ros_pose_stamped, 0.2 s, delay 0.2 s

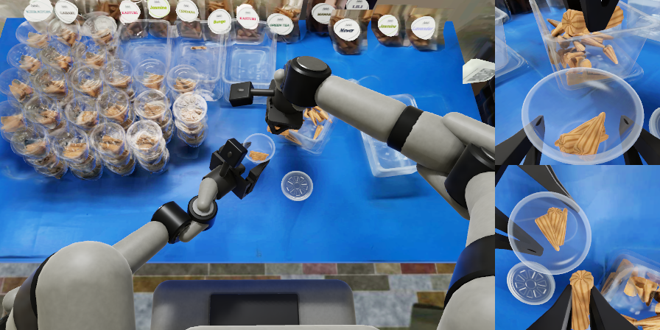R 465 -47 111, -9 14 -99, 99 -10 -10, 12. L 432 -6 49, 67 -71 -23, -72 -69 0, 55. Camera 42 36 869, 41 -2 -91, -2 -100 2
right_pose: {position: {x: 0.4645, y: -0.0465, z: 0.1110}, orientation: {x: -0.741, y: -0.667, z: -0.012, w: 0.080}}
right_gripper: {position: 0.0118}
left_pose: {position: {x: 0.4324, y: -0.0057, z: 0.0485}, orientation: {x: 0.721, y: -0.308, z: 0.570, w: 0.246}}
left_gripper: {position: 0.0546}

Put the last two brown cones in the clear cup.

right_pose: {position: {x: 0.4364, y: -0.0122, z: 0.1077}, orientation: {x: -0.711, y: -0.695, z: -0.024, w: 0.105}}
right_gripper: {position: 0.0069}
left_pose: {position: {x: 0.4324, y: -0.0057, z: 0.0487}, orientation: {x: 0.721, y: -0.308, z: 0.570, w: 0.246}}
left_gripper: {position: 0.0503}
